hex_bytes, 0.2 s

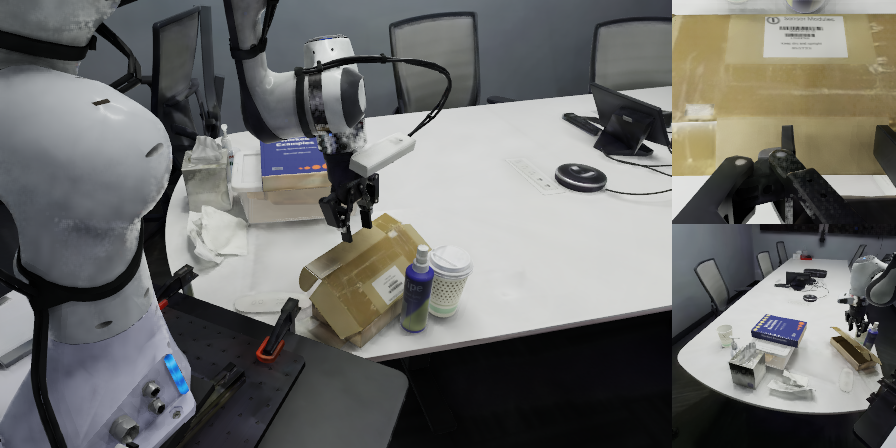R 40 512 719, 17 98 -13, -67 2 -74, 55. Camera 674, 0 57 82, 100 0 0

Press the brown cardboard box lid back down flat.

80080080080A8067F85F0
